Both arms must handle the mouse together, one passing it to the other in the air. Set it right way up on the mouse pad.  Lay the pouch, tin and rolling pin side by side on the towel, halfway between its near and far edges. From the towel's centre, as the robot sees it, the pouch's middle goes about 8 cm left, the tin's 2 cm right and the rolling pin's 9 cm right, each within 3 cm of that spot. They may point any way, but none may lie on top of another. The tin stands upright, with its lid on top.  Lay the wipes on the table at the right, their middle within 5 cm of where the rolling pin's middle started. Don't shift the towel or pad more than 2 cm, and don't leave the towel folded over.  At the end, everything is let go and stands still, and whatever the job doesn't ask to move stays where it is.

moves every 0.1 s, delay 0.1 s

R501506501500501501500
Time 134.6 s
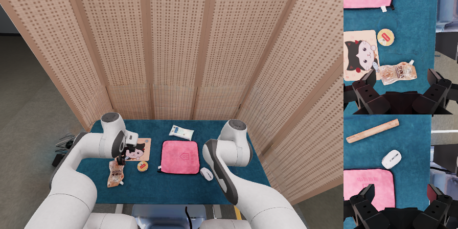C547 R568700350499600502495501400085e565616231 L443699355499600501498501400085e440615235

R502513501501503501500
R504530504502509504500
R505542506503513507500
R507556508505520510500
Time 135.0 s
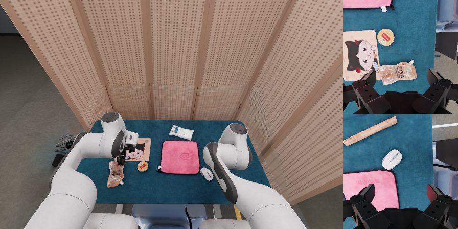C547 R569708351495600504485503401085e565615233 L443699355499600501498501400085e440615235

R507561510506526513500
R507564509507528514500
R507563510507529514500
R505557510507526512500
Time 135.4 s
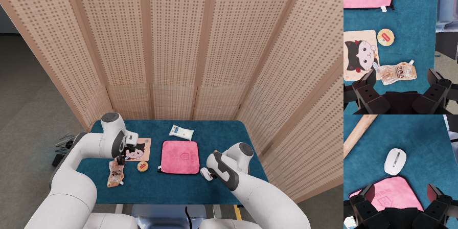C547 R572734354480597517447504415085e568610246 L443699355499600501498501400085e440615235

R503553509506521510500
R503542508504515507500
R503536508504512506500e492502568
R506529504503509503500e482503555
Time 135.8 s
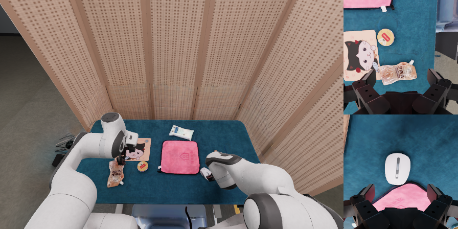C547 R572750356474592528428501431085e576608268 L443699355499600501498501400085e440615235

R505524503502506502500e478503543
R502514504502503501500e486503526
R501504504
R500497501
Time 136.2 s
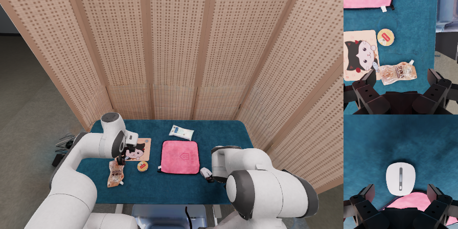C547 R574759357474591532422500437085e570609284 L443699355499600501498501400085e440615235

hold
hold
hold
hold
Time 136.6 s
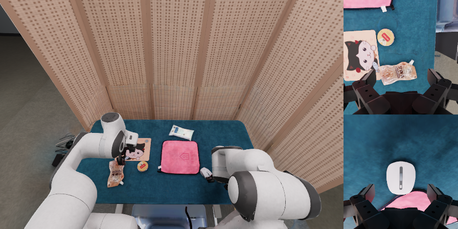C547 R574759357474591533422500437085e570609284 L443699355499600501498501400085e440615235

R499505502
R498510503500501500500
R497518504
R496521505500501499500
R497519505
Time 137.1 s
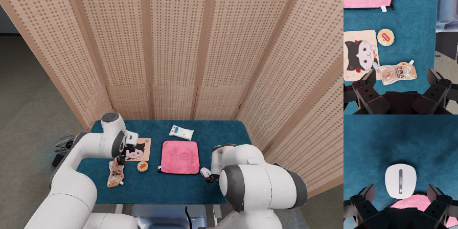C547 R573764358474591533422500438085e565610290 L443699355499600501498501400085e440615235

R498515504
R499509503500500500460
R500507502500500500460
R500504501500500500460
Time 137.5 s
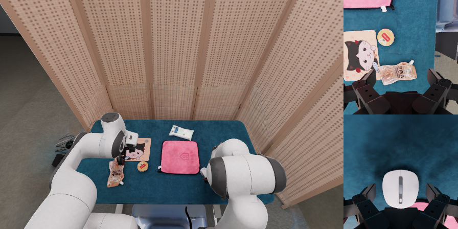C547 R572769359474591533421500438076e559613298 L443699355499600501498501400085e440615235

R500502500500500500460
R500500500500500500460
R500501500500500500460
R501501500500500500460
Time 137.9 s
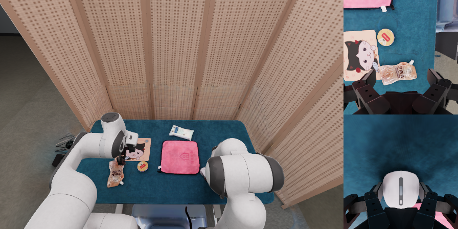C547 R572769359474591533421500438057e558614299 L443699355499600501498501400085e440615235

R501494500500500500460 L504504503
R501487500 L508507505500500499500
R492471503500498500490 L520517512499501496500
R483461505500496500490 L527524517499502494500
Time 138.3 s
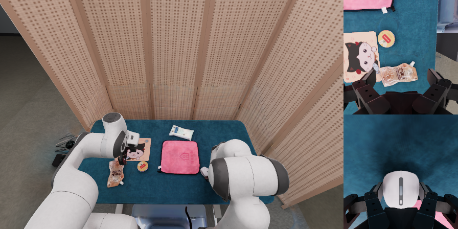C547 R572766360474591532422500438057e561612295 L445701356501600501498501400085e440614238

R462463511500489500490 L536533524499503490500
R447471515500483500490 L541536528499504487500
R440485519498480499490 L543537529498504485500
R440490522499478499490 L543537529498504485500
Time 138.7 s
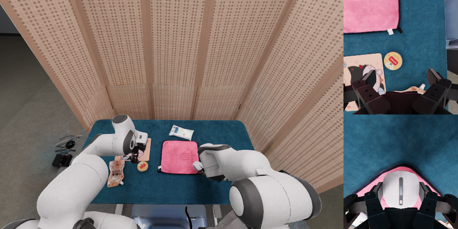C547 R555752365468591528436500423057e569608281 L461715365516599499493500400085e439609255

R440495523499477500490 L543536529499505484500
R440497523499477500490 L543536529499504484500
R444498522500480500490 L538533526499503487500
R449498520500483500490 L535529524499503490500
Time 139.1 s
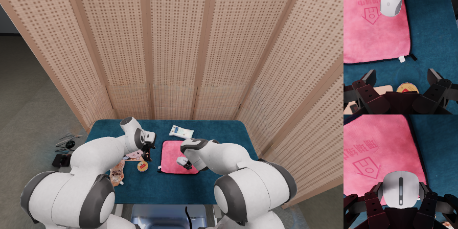C547 R528749374461591514466500406057e560610287 L478731376537593494487499401085e442608280

R461498516500488500490 L528522519499502493500
R468498514500492500490 L522518516500501494500
R480499508500496500490 L514511510500501497500
R487500504 L509507506
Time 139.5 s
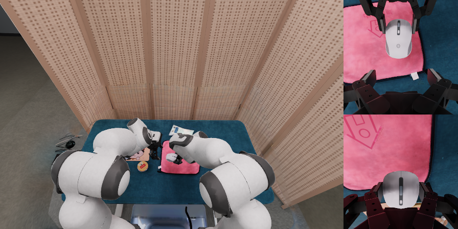C547 R512749380459591508482500402057e551612293 L489740383545589492484499401085e447611296

R496500502 L504502503
R499499502 L501501502
hold
hold
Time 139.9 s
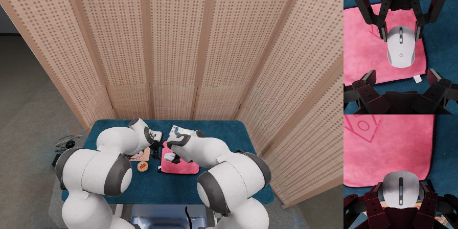C547 R510748381459591507483500402057e550613294 L491741385545589492483499401085e448612298

L506504499
L511508498
L520514497
L524516497
L521514498
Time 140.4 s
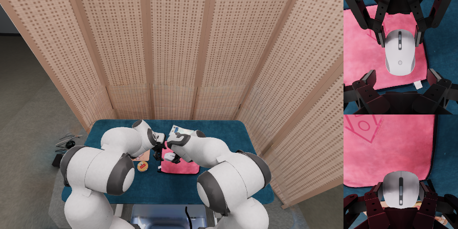C547 R510748381459591507483500402057e550613294 L496745383545589491483499401085e450613300

L515510499501500499500
L508505500500500499460
L506504500500500499460
L503502501500500500460
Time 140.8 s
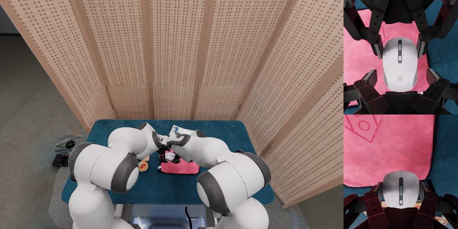C547 R510748381459591507483500402057e550613294 L502748382546588492483500401077e453614303

L502501500500500500460
L501500500500500500460
L501500499500500500460
L501500499500500500460
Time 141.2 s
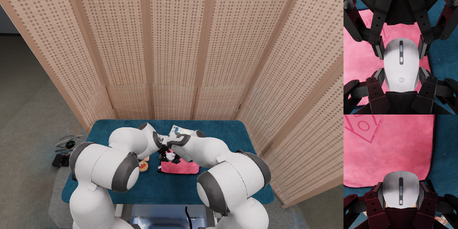C547 R510749381459591507483500402057e550613294 L502749383546588492483500401057e453615303

R500499500500499500528 L501500499500500500460
R500498500500499500528 L501499499
R500499500500499500528
R500500499500500500521
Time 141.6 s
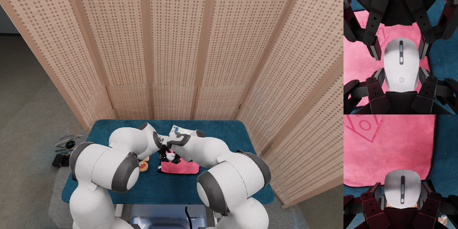C547 R510748381459591507483500401069e550613294 L503749382546588492483500401057e453615303

R507500497500500500512 L492499504
R513499496 L486500506
R531496494500497499500 L470502512
R544494494501494499500 L459504516
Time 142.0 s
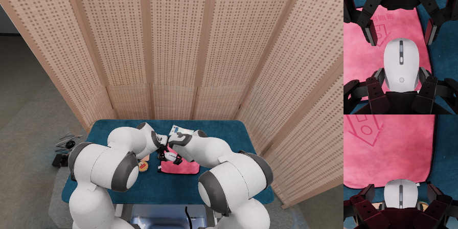C547 R512748381459591507483500401085e551613293 L500749384546589492484500401057e452615303

R557495494503482498500 L445505522
R560498495505471496500 L440505524
R555502497505467494475 L439505525
R549503499506466494475 L439506525
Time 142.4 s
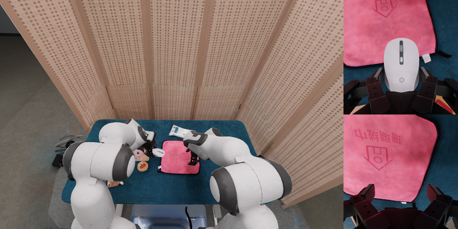C547 R534747379462593502509506401085e559611291 L478750392546589493484500401057e448616308

R543505499506467494479 L440507525
R544506500506467494489 L439506525
R542505500506466494500 L442509525
R542504500506467494500 L444513524
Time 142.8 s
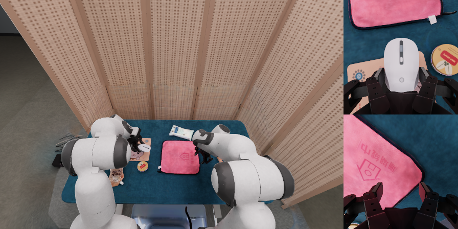C547 R557748379474596494563512424060e562611294 L448753403546589493484500401057e441622318

R541505500506467494500 L456519519
R542506500506467494500 L465522515
R544507501506467494500 L481521509
R545507501506467494500 L489520506
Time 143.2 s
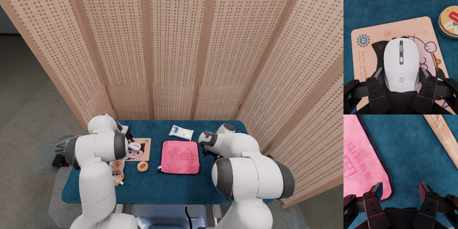C547 R575750379487599493593510466060e563612296 L430761411546589492483500401057e435630328

R548509500506468494500 L498516503
R550512500506469494500 L499514503
R542515499505476496500 L500509502
R533515500503483497500e507506515 L500505501
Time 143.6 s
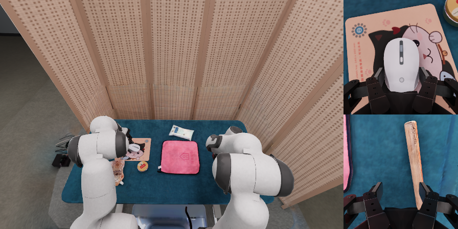C547 R595754379498600498599502513060e564614300 L429768411546588491483499401057e434634332

R515513501502490499500e506505512 L500502501500500500528
R508511501501495500500 L500502501500500500528
R500506501 L500502501500500500528
R499503501 L500502501500500500521
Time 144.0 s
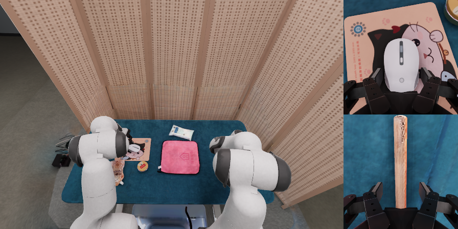C547 R602759379500600500597500526060e566616304 L429769411546588491483499401068e434635332

L500501501500500500513
L499501501
hold
hold
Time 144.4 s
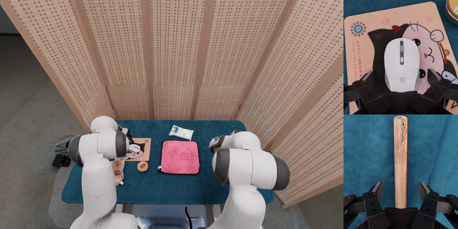C547 R602759380500600500597500526060e565616305 L429769412546588491483499401085e434635332

hold
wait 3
R500505500 L500494500
R500510501 L500487500
R501517501 L504472493500502500500
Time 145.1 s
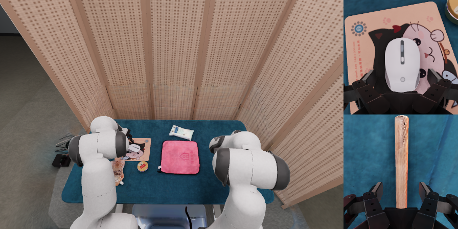C547 R602759380499600500596501526060e566616305 L429769412546588492483499401085e434635332

R500521502 L507462485500503500500
R500518502 L518468465501513503500
R501514502 L526481451502523506500
R501508502500500500460 L531499446503526508500
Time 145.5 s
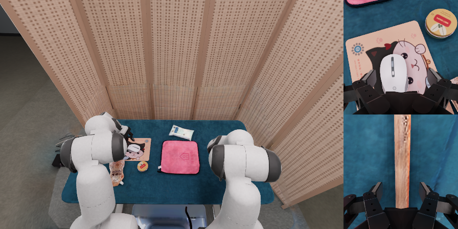C547 R601767379500600500596500526060e564620311 L434755403543589486469501405085e436625322

R501507502500500499460 L528505451504525508500
R501504502500500499460 L519511461503519506500
R500502501500500500460 L514513471502513504500
R501500501500500500463 L505513486501507502500
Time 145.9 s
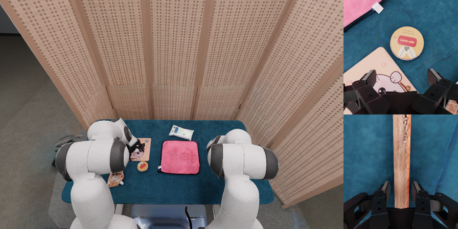C547 R602769380500600500596500526032e564621313 L445758384528594479439500420085e441618312

R500500501500500500473 L502510493500504501500
R500500501500500500476 L499504500
R500500501500500500476 L500502500
R500500501500500500476
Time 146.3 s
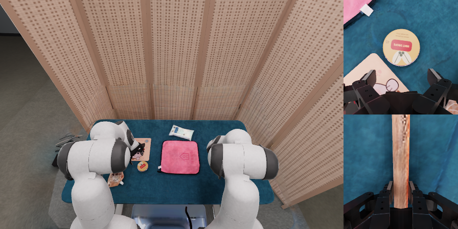C547 R602769380500600500596500526024e564621313 L446761382526594478435500424085e442618312

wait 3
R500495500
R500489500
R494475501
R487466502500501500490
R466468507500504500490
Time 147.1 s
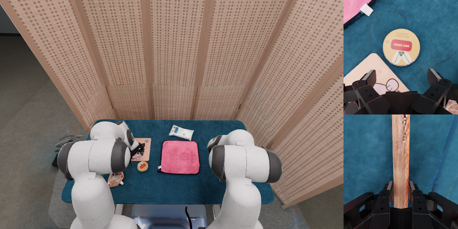C547 R601765381500600500596500526024e564619310 L446761382526594478435500424085e442618312

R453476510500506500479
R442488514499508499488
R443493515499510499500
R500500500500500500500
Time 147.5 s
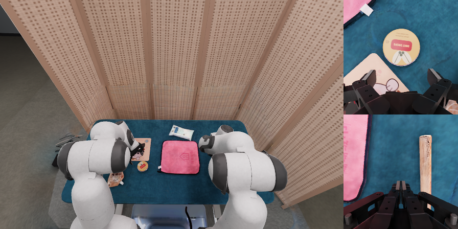C547 R583754386499600501598500518001e561614301 L446761382526594478435500424085e442618312

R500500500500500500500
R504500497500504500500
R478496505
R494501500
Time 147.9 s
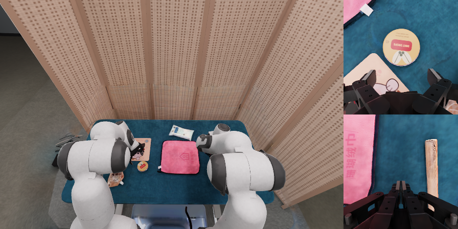C547 R576753388499600501599501514001e560614301 L446761382526594478435500424085e442618312

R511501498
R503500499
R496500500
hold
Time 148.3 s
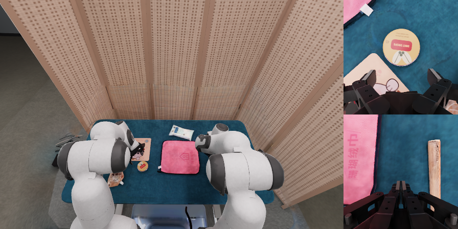C547 R576754388500600500599500514001e559615301 L446761382526594478435500424085e442618312

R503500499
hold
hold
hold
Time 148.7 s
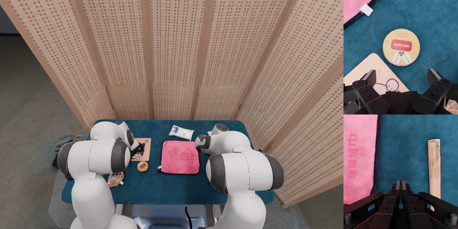C547 R576754387500600500599500514001e560615301 L446761382526594478435500424085e442618312

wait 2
R505500499500499500540
R510500498500499500540
R523500494500498500540
R531500492500496500536
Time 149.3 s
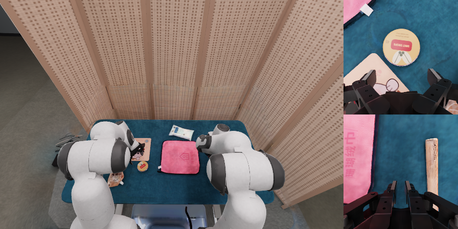C547 R579754387500600500599500515019e560614301 L446761382526594478435500424085e442618312

R538502491500494500537
R538505491500493500528
R530509493500495501519
R522513495500497500511
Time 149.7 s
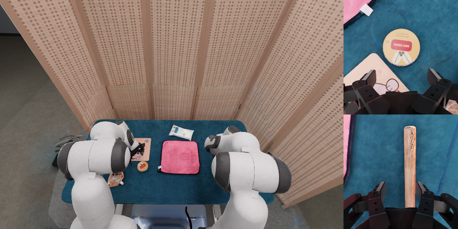C547 R594755383500600500597500523054e564614301 L446761382526594478435500424085e442618312

R510512500
R503510502
R500504502
R502502501
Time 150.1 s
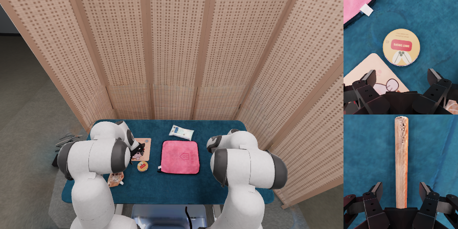C547 R598759382500600500597500525060e564616305 L446761382526594478435500424085e442618312

hold
hold
hold
hold
hold
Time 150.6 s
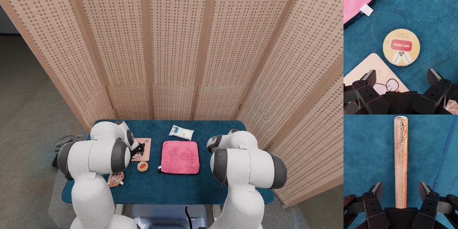C547 R598759382500600500597500525060e564616305 L446761382526594478435500424085e442618312

hold
hold
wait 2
R499504500
R499509500
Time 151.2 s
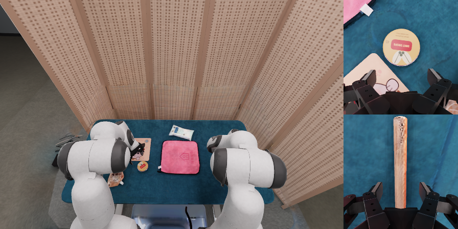C547 R599759382500600500597500525060e564617306 L446761382526594478435500424085e442618312

R500516500
R501520500
R500517500
R500512501
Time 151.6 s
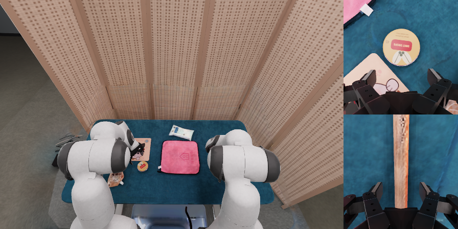C547 R599766381500600500597500525060e563619311 L446761382526594478435500424085e442618312

R500507501501500501460
R501506501500500500460
R501503500500500500460
R499500501500500500460
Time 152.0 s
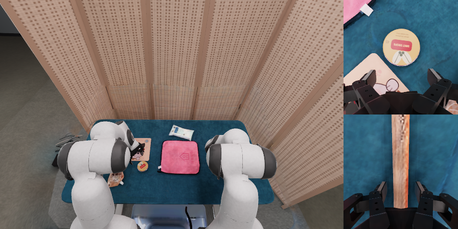C547 R599770381499600500597501525042e563621314 L446761382526594478435500424085e442618312

R499499501500500500463
R500499500500500500472
R500499500500500500476
R500499500500500500476
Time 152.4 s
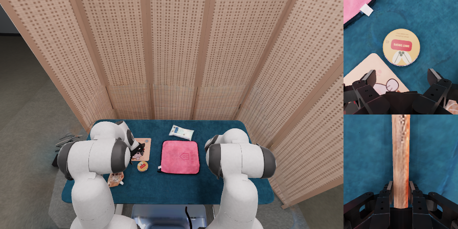C547 R598770382499600500597501525024e563621313 L446761382526594478435500424085e442618312

R500492500500500500476
R500485500
R491472502
R481465503500502500490
R459469509500506500490
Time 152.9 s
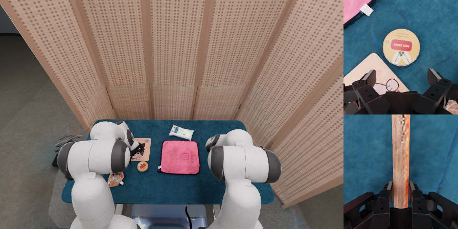C547 R596762383499600500597501525024e563618309 L446761382526594478435500424085e442618312

R445478512500508499490
R437491515499509499490
R437497517499510499490
R442503518500510500490
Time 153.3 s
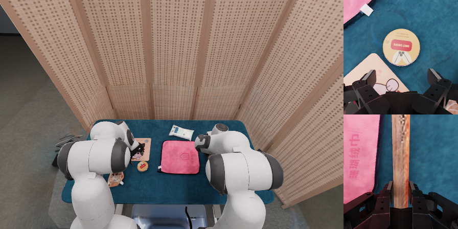C547 R573754388499600501599501513024e558615302 L446761382526594478435500424085e442618312

R443508518500509500490
R454516513500507500490
R465519511500505499490
R482521507e491512517
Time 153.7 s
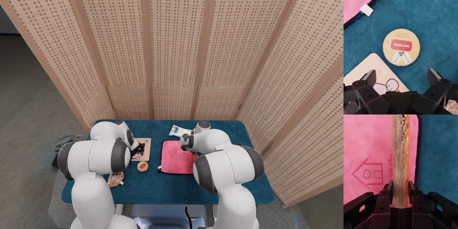C547 R551758395500600500600500501024e549619306 L446761382526594478435500424085e442618312

R490520504e496511515
R499516502
R501513501
R497509501
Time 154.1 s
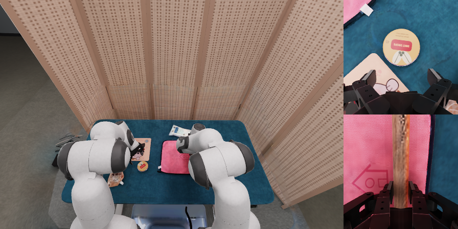C547 R547766396500600500600500500024e546623312 L446761382526594478435500424085e442618312

R499506501
R500503502500500501526
R500502501500500501526
R500501501500500500526
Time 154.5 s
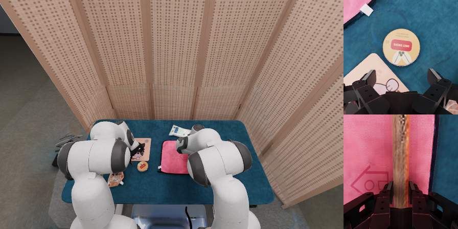C547 R547768396500600500600500500028e546624313 L446761382526594478435500424085e442618312

R499501500500500500517
R499501500500500500508
hold
hold
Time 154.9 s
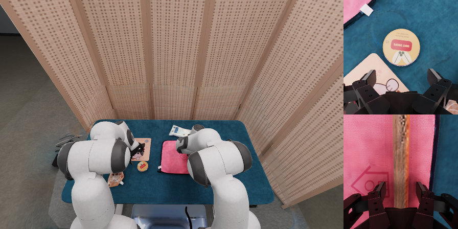C547 R547768396499600500600501500050e546624313 L446761382526594478435500424085e442618312

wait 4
R500494500
R500488500
R495475508500501500500
R491467514499503500500
R482470528497516503506
R477479537495527505506
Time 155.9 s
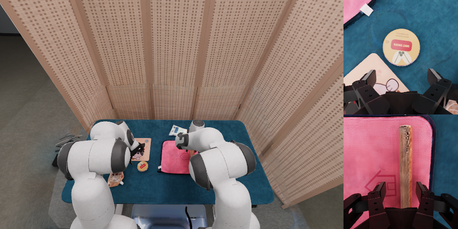C547 R543758401498600500600502492050e546622311 L446761382526594478435500424085e442618312

R477490540495530505506
R479494536495531505500
R481495531495531506500
R482495531495531506500
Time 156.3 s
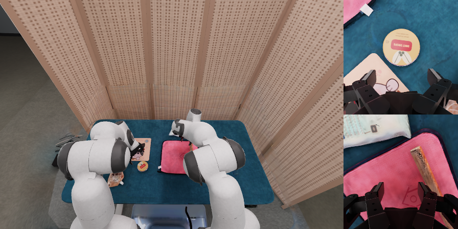C547 R533753416489599497585508448056e542629318 L446761382526594478435500424085e442618312

R483497530495531506500
R482498529495532506500e499517517
R483497529495532506500e501516516
R483497530495531506500
